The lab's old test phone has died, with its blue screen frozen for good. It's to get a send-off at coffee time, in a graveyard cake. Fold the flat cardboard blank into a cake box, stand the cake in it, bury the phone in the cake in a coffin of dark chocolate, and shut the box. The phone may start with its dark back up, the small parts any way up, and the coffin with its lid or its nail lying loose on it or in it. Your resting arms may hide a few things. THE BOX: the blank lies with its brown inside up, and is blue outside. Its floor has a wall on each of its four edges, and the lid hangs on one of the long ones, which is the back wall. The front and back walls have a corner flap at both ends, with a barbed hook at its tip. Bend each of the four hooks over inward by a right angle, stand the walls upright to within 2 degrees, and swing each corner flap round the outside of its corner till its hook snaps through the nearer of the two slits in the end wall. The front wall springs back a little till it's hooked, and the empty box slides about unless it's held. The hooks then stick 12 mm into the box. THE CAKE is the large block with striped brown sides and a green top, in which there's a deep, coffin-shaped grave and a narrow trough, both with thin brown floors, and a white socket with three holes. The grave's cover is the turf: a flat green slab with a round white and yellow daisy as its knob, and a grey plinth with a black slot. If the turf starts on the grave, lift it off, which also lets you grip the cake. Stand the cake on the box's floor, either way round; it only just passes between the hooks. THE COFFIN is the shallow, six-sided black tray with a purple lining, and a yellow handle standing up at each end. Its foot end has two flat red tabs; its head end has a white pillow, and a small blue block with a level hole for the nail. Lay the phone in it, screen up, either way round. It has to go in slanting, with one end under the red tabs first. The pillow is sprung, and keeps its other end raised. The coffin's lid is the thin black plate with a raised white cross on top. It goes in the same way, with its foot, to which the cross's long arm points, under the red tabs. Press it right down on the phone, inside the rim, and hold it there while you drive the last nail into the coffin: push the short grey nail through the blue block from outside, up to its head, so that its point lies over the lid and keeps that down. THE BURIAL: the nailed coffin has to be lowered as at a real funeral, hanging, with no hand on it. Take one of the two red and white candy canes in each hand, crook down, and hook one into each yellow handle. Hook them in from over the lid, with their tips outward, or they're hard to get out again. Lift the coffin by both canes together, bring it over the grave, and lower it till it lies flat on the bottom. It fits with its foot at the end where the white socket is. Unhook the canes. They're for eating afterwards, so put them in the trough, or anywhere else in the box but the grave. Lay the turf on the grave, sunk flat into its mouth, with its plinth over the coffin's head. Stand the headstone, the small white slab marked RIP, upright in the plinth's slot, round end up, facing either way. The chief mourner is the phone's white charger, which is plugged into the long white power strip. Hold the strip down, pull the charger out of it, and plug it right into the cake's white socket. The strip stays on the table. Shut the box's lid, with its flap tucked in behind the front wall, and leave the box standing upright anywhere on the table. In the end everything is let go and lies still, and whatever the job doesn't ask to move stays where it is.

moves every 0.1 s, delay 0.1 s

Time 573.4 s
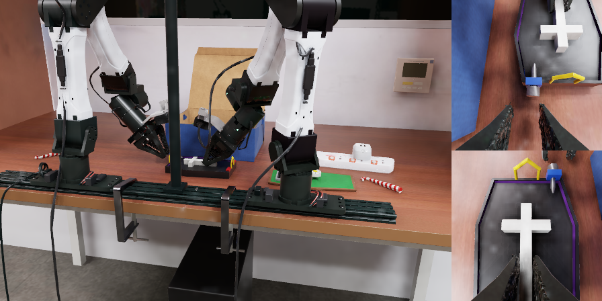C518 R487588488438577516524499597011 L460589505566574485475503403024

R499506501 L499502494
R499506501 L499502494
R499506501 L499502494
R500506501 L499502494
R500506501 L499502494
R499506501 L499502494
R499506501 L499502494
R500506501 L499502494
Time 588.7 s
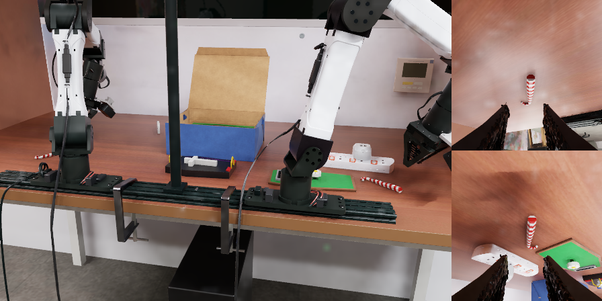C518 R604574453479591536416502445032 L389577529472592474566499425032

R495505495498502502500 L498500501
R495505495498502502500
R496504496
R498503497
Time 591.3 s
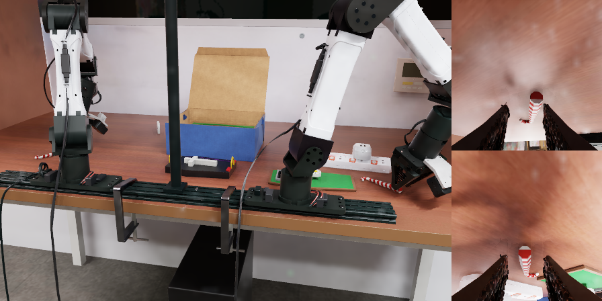C518 R600589455481592534413500451032 L383590525470592475568502427032

R495508508 L499513489497502499500
R496505507 L500510490497502499500
R496502506 L500508491497502499500
R498501506 L501507492498502499500
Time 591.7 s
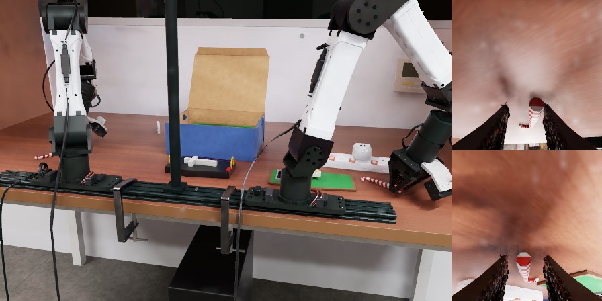C518 R600591456480592534413499451032 L382592525470592474568502427032

R498501506 L501506492498502499500
R498501506 L501506492498502499500
R498501506 L501506492498502499500
R498501506 L501506492497502499500
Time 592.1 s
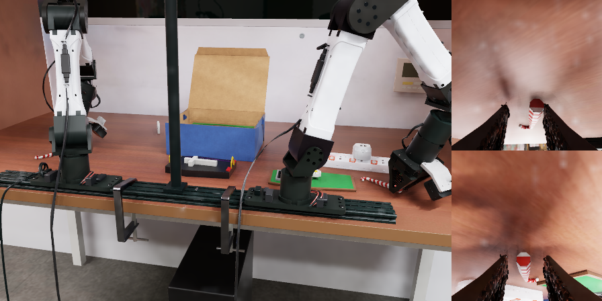C518 R599591456480592533413499451032 L382592525470592474568502427032

R498501505 L501506492498502499500
R499500503 L501505492498502499500
R500500502 L501505492498502499500
R500500502 L501505492498502499500
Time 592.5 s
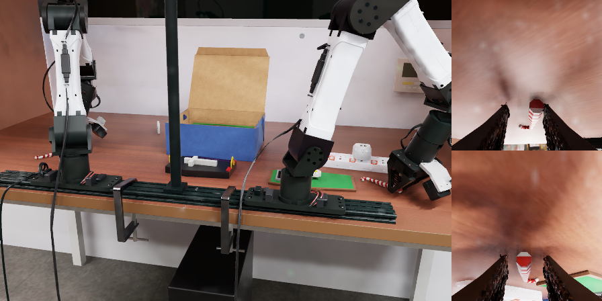C518 R599592457479592533413498450032 L382592525470592474568502427032

R500499502 L501505492498502499500
R500499502 L501505492498502499500
R500499502 L501503494
R500499502 L500501497
R500499502 L500501497
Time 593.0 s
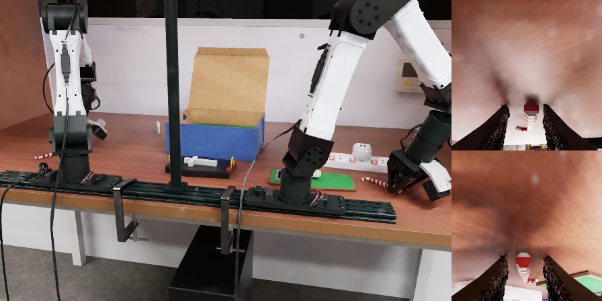C518 R599592457479592533413498450032 L382593523470592473567500426032

R500499502 L500501497
R500499502 L501501497
L500501497
L500501497
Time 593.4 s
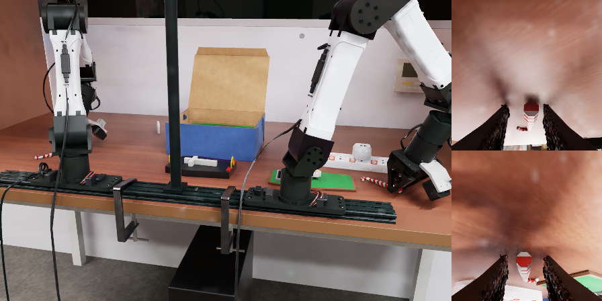C518 R599591457479592534413499450032 L382593523470592474567500425032

L501501497
L501501498
L501501498
L501501498
L501501498
L501501498
L501501498
L501501498
L501501498
L501501496
L502501494499498499500
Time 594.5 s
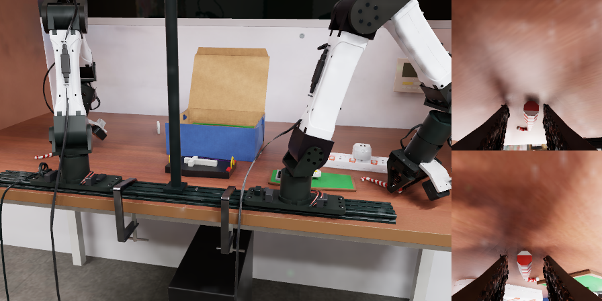C518 R599591457479592534413499450032 L382593523470592474567500425032

L502501495
L502501496
L501501498499499499500
L501501500
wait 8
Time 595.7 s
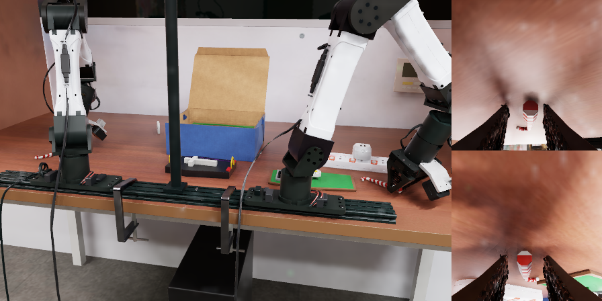C518 R599591457479592534413499450032 L382593523470592474567500425032

hold
R500500500500500500492 L500501501501500500492
R500500500500500500492 L500501501501500500492
R500500500500500500484 L500501501501500500484
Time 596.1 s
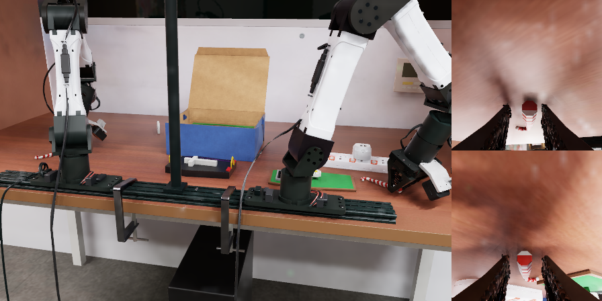C518 R599591457479592534413499450027 L382593523470591473567499425027

R500500500500500500485 L500500500501500500485
R500500500500500500488 L500500501501500500488
R500500500500500500491 L500500501501500500491
R500500500500500500492 L500500501501500500491
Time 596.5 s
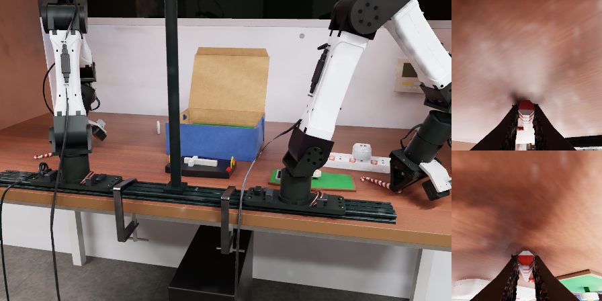C518 R599591457479592534413499450011 L382593522470591472567499426012

R500500500500500500495 L500500501501500500495
R500500500500500500495 L500500502501500500495
L500500502502500500495
hold
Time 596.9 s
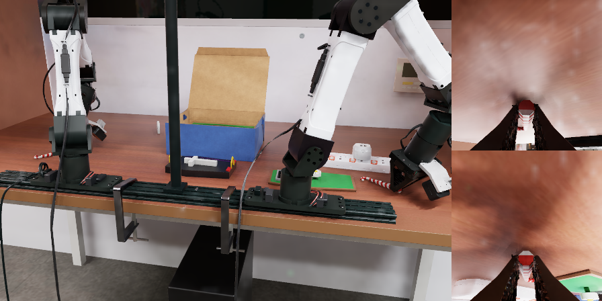C518 R599591457479592534413499450011 L382593522470591472567499426012

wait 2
R500488500 L500492501
R500476500 L500484501
R503464500 L500476501
R510456502501500494490 L499468504
R505452504502497489490 L499463510506501502490
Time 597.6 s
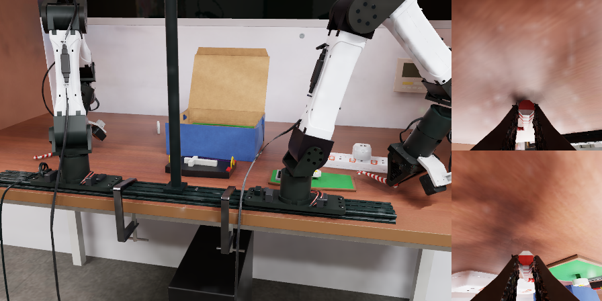C518 R597585457474591534414494450011 L383591519473591467567494426012

R497452505503494487490 L499461512508501502490
R493458505504493487490 L500465510508501502490
R486457507505488484490 L506462507510500500490
R478455509506485483490 L512457505511499498490
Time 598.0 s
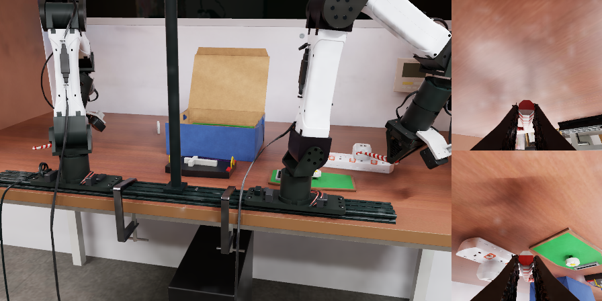C518 R594572458483592535417505445011 L384584520473591469568495426012

R469456510506482481490 L521453503515498495490
R466461509507481481490 L527453503518497493490
R464469509506481482490 L533458500519497491490
R464473509506481482490 L538463497518497490490
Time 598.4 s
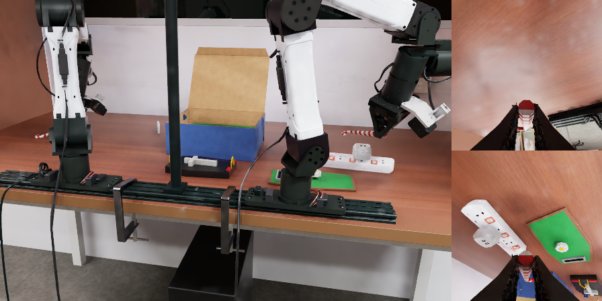C518 R585557462496592538431525432011 L389572519480596481571500429012

R463477510506481482490 L540469492517497488490
R463479509506481482490 L541473487515496488490
R463482509506481483490 L541476486515496487490
R464484509506481483490 L542478487515496487490
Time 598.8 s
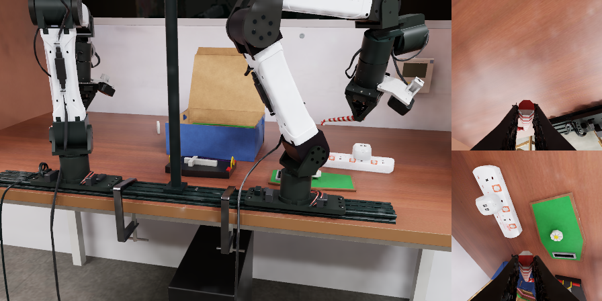C518 R574550465506590543450540423011 L399564517490599495573504432012

R464486509505482483490 L542480486514496487490
R464488508505482483490 L542482486514496487490
R465490506504484483490 L541483486514496487490
R468492504503486483490 L540484485514496487490
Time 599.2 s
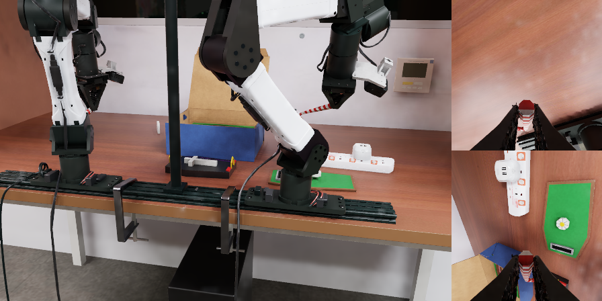C518 R559543470512583554485556418011 L412558512504599511577504436012

R471495504503489483490 L540485486514495486490
R475497503503491483490 L539486487514495486490
R478498501504495483490 L539487487514495486490
R483499501504498482490 L538488487514495486490
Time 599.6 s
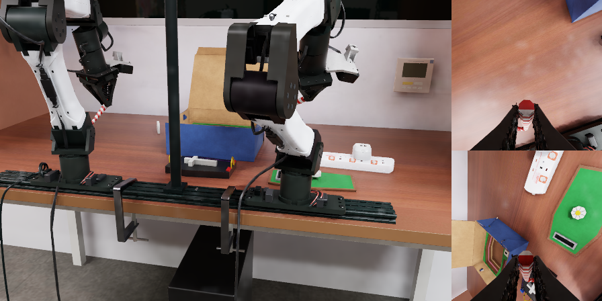C518 R543541473509578562519560422011 L423554508516595527579504439012

R489498503507501481490 L537490486513494486490
R495497506510505480490 L536491486513493486490
R497496509512506479490 L535493485512492487490
R495496514514505479490 L531495486512491487490
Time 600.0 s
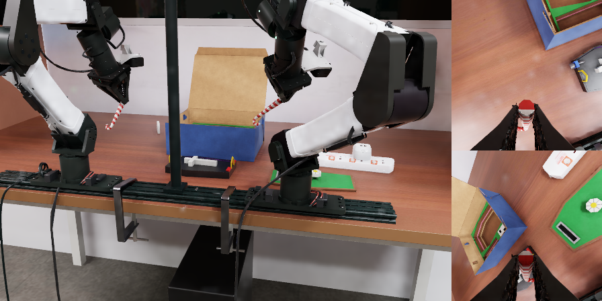C518 R531542473509575566546556431011 L437551504530586541580501440012

R491496516515502480490 L527496487511489488490
R487496516516498481490 L524497489511488488490
R484498516515495482490 L523498491512486488490
R481500516515492482490 L521500493513485488490
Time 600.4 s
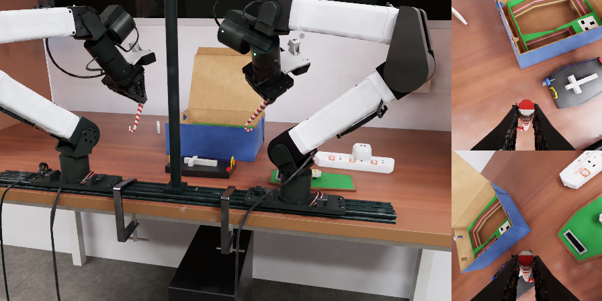C518 R523544477516566574563551441011 L450550498541575551580497440012

R479503515514489481490 L519501495514484488490
R478507514512488479490 L517501498515482488490
R479511513511487478490 L515501500515482488490
R483513511510488478490 L512500503514483488490
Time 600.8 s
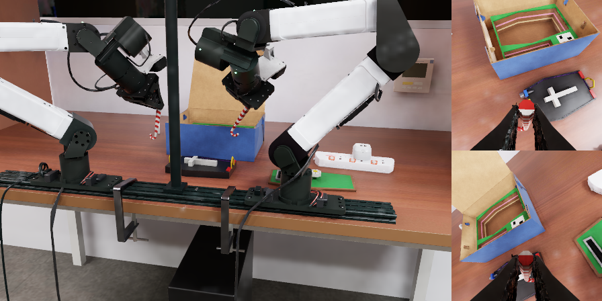C518 R511548481513556582577547456011 L461553493547564561582494443012

R489511509509489480490 L507501505513485490490
R493509508508491482490 L504499505512487491490
R496507506507493484490 L503499504510490493490
R498505505506495486490 L502498503509492495490
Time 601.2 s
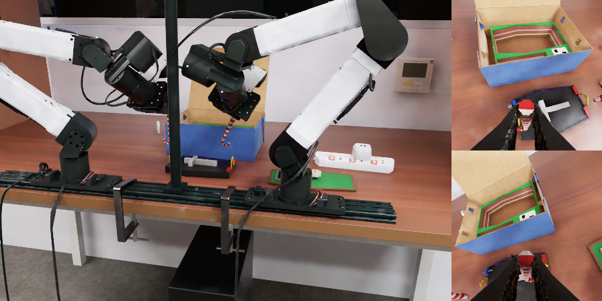C518 R506553483510551585586539466011 L465555493546555569586491449012

R499503505506496488490 L501498502508493496490
R500503505505497490490 L501497501507495496490
R500503504505497490490 L501497501507495496490
R499504504505497490490 L501497501506496496490
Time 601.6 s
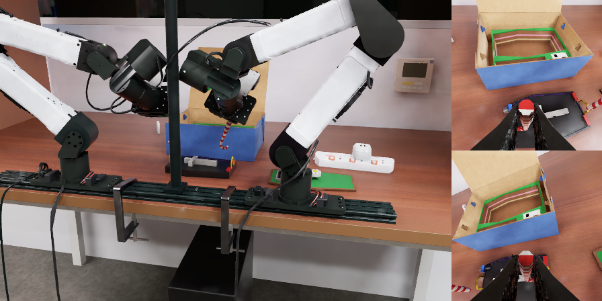C518 R503555484508548587590534472011 L468556492545550574588490453012

R499505503505497490490 L501498501506497496490
R499506502504497490490 L500497501506497497490
R501505501503498490490 L498496501505498498490
R502504501503499491490 L497495501504498498490
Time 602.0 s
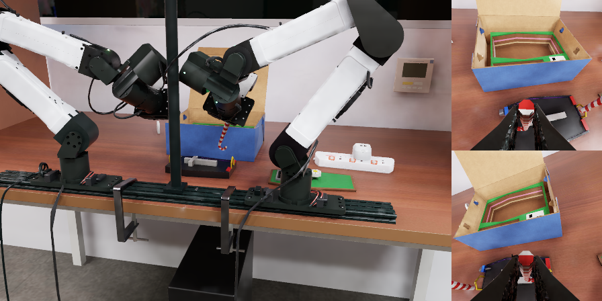C518 R502555485507546588591533475011 L469557492545548576588490454012

R502504501503500491490 L497495501504498498490
R502504500503500492490 L498494501504498498490
R502504500503500492490 L498495501503499498490
R502504500502500492490 L498495500503499498490
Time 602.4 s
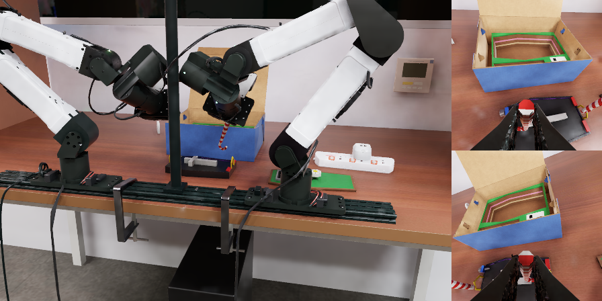C518 R502555485507546589591532476011 L469557493545547576588490455012

R502504500502500492490 L497495500503499498490
R501504500502500492490 L497495500503499498490
R501504500502500492490 L497495500503499499490
R501504500502500492490 L497495500503499499490
R501504500502500492490 L497494501503499499490
R501504500502500492490 L497494501503499499490
R501505500502499493490 L498494500503499499490
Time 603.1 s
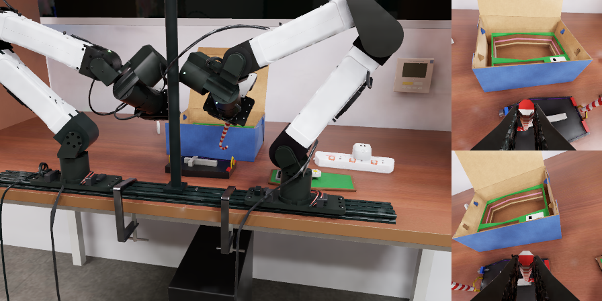C518 R503555485508545589591532475011 L469557492545547576589489455012

R500505500501499493490 L497494500503499499490
R500506499501499493490 L497494501503499499490
R500506499501499494490 L498494501503499499490
R500506499501499494490 L498494500503499499490
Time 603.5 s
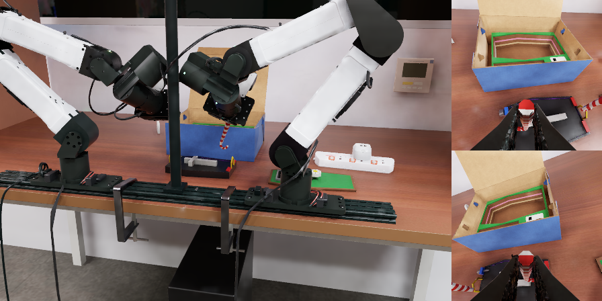C518 R503555485508545589592532476011 L469557492544547576589489455012

R500506499501499494490 L497494500503499499490
R500506499501499494490 L497494501503499498490
R500505499501499494490 L498493501504499498490
R500507499501499492490 L497494500504499499490
R501509499501499491490 L497494501503499499490
R501509499501499491490 L497494500503499498490
R500509499501499491490 L497494501503499498490
R500508499501499492490 L497494501503499499490
R500506499500499494490 L497494501503499499490
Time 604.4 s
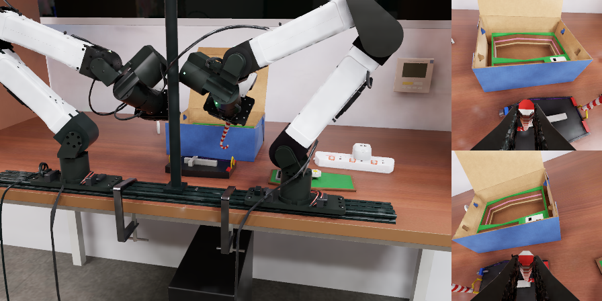C518 R503555485509545589592531475011 L469557492544547576589490455012

R500500500500500500490 L497494500503499499490
L497494501503499498490
L497494501503499498490
L497494501503499499490
R500503502497497498490 L498496501502500500490
R500506504495494497490 L498497502501502500490
R500506505494492497490 L499498502500502500490
R504508504493491495490 L499500501499503501490
R504507504493490496490 L499500501499504502490
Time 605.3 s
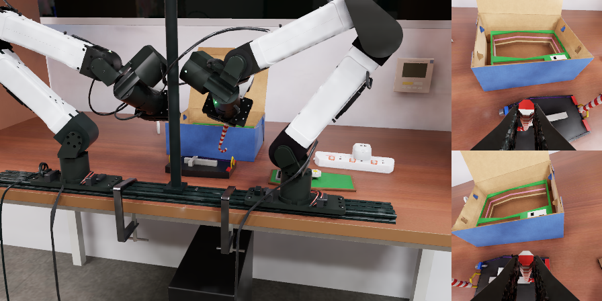C518 R501557486505549587594528479011 L469558493545549575588490454012

R503506504493490496490 L499500501499505502490
R502504503495493497490 L499498501500504501490
R502502501497495499490 L500497500501503501490
R502500501 L500497499502502500490
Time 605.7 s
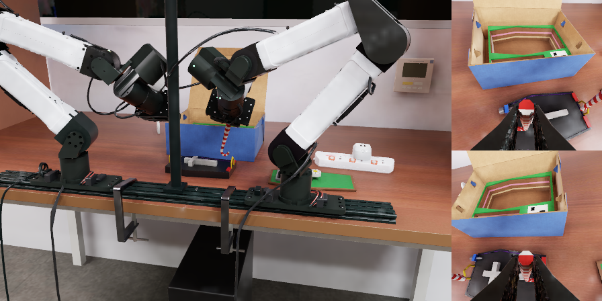C518 R502559487500555584596522485011 L469559493546552572587490452012

R503498501 L499496500
R504497501 L499495500503501500490
R504497501 L498496500
R505497502 L498496501
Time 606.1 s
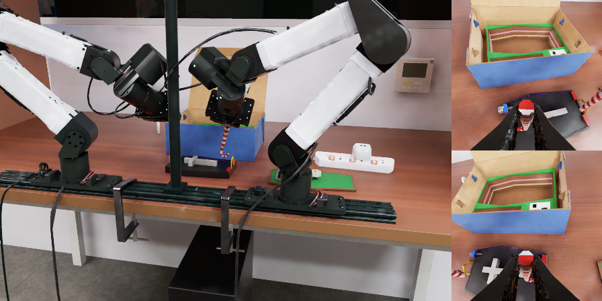C518 R501560487499556583597521487011 L469559493546552572587490452012

R505497502 L498495501
R505496502 L498496500
R505496502502501502490 L498496501
R505496502502502502490 L498496501
R505496502502502502490 L498496501
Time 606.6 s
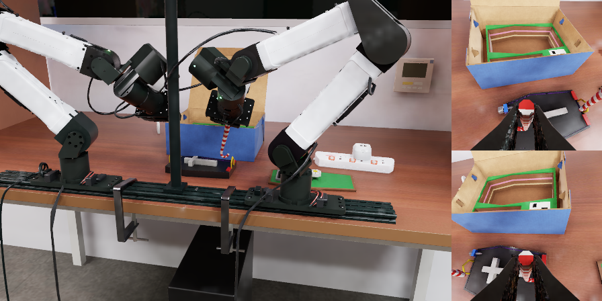C518 R501560487499556583597521487011 L469559493546552572587490451012

R505496502502502503490 L498496501
R505496502502502503490 L498496501
R505496502501502503490 L498496501
R505496502501502503490 L499496501
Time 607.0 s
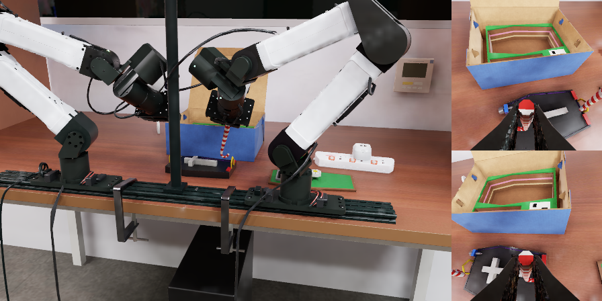C518 R501560487499556583597521487011 L469559493547552572586490451012

R505495502502502503490 L499497501
R505495502502502503490
R505495502502502503490
R505495502502502503490
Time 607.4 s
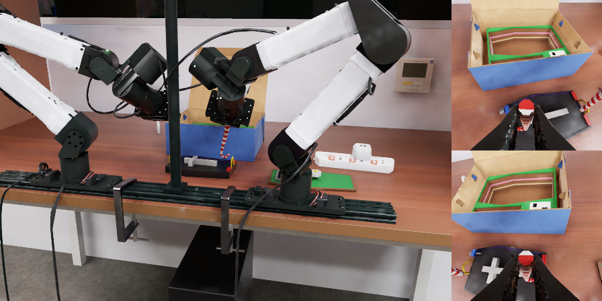C518 R501560487499556583597521487011 L469558493547551572586491451012

R505495502502502503490
R504497502
R503499501
R502500501
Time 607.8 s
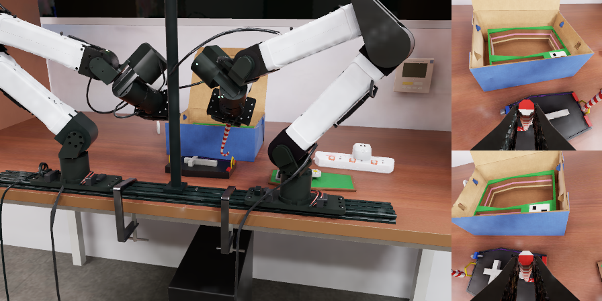C518 R502559487498555583596523487011 L469558493546551573587491451012

R502499501
R502499501
hold
hold
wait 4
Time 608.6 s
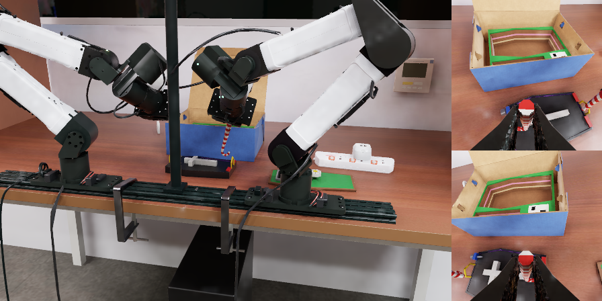C518 R502559487499555584596524486011 L469558493546551573587491451012

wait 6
R499503499502501500490 L501505500
R499507499503503501490 L501510501
R500509499504504500490 L501515501
R500509499504504501490 L500517501
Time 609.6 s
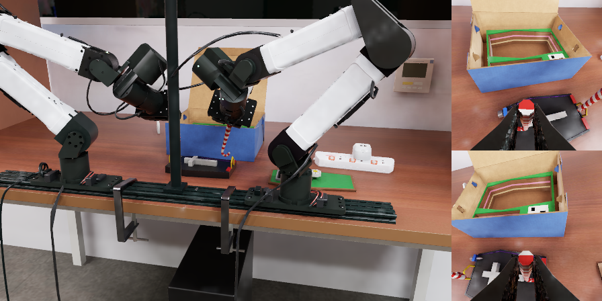C518 R502560487499553585596525485011 L470559493548549573586488451012

R500506499503503500490 L499513501499501502490
R501505499 L498514500499502503490
R500505499 L499513500499502503490
R499505499 L500512499499502503490
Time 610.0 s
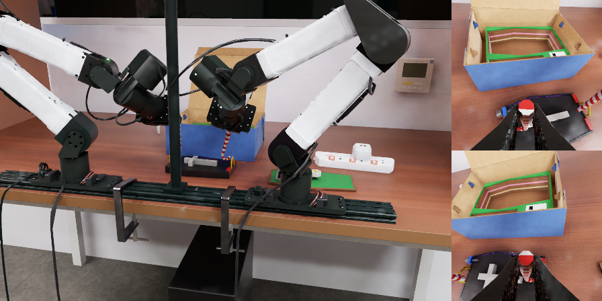C518 R503563487501551586596524484011 L470561494548549573586488451012

R499506499 L500512500
R499507499 L499514500
R499506499 L499513499499501503490
R499504499 L499510499499501503490
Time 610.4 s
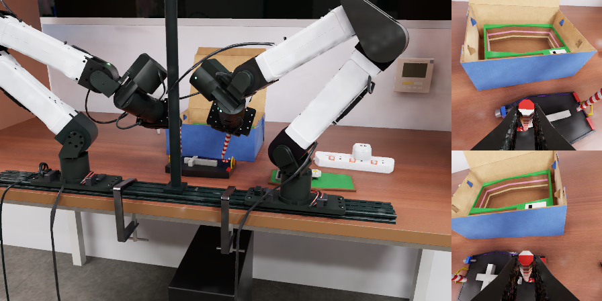C518 R503565487501551586596524484011 L470564494548549573586488451012

R499502499 L500507499
R499501499 L500506499
L499506499
L499506499
L499506499
L499505499
L500505499
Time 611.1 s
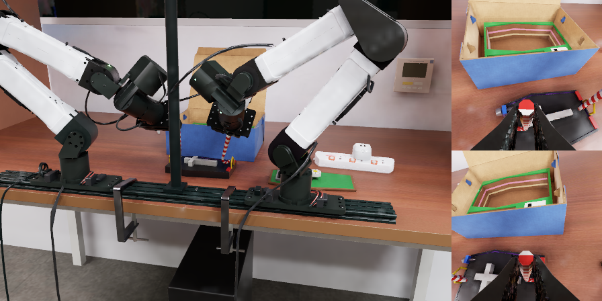C518 R502565487502551586596524484011 L470564494548549573586489451012

L500505499
L500505499
L500505499
L500505499
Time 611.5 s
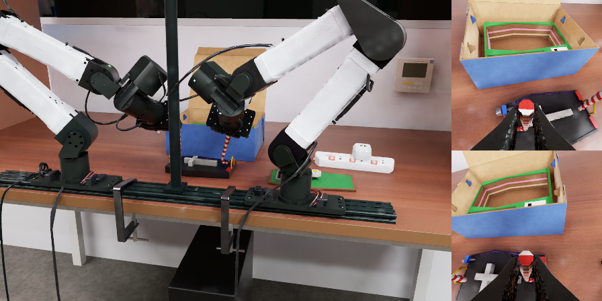C518 R502565487502551586595525483011 L470564494548549573586489451012

L500505499
L500503499
hold
hold
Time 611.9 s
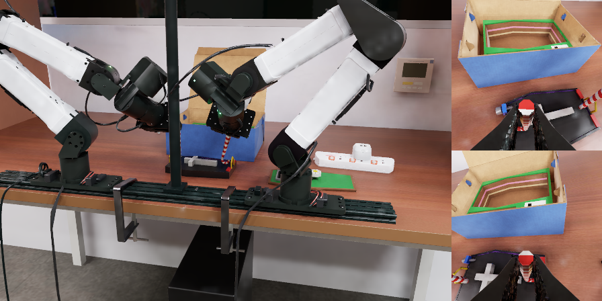C518 R502565487502551586595525483011 L470565494548550572586489450012

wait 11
R502500499 L499502502
R504500499 L498504504
R506500499 L496504505
R508500498500501501490 L495503504
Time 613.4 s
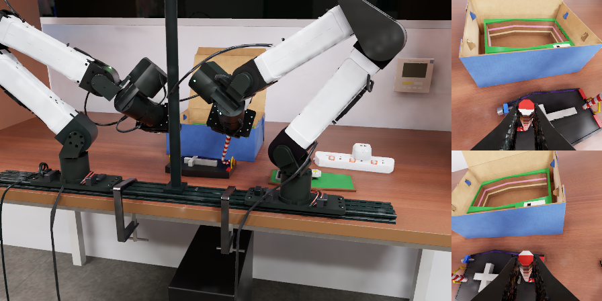C518 R503564487502550586595525484011 L469567495546551572587491451012

R509503498 L495501504
R510504498 L495499503
R509505498 L496500502
R510505499 L496500502
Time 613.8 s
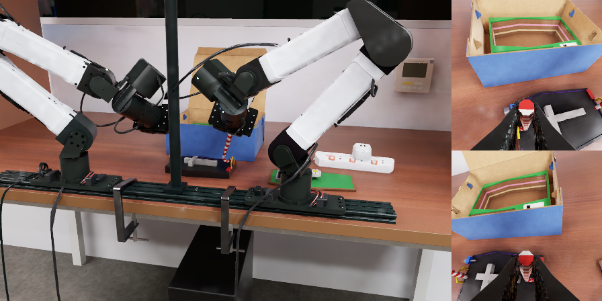C518 R504564487501550587595527484011 L467567496546551573587491451012

R510506499 L494501502
R509507499 L495500501
R508507499499500497490 L498501500
R508507499499500497490
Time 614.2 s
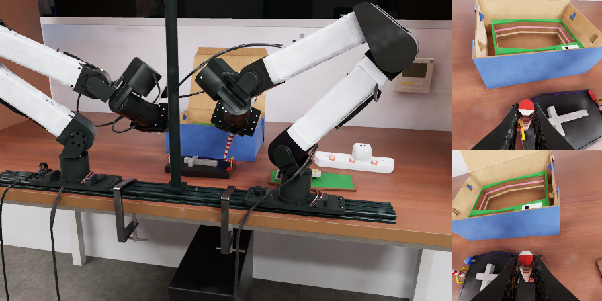C518 R505564486500550587595528484011 L465566497547550573586489451012

R507506499499500497490 L500502499
R507505500
R506505500
R505505500
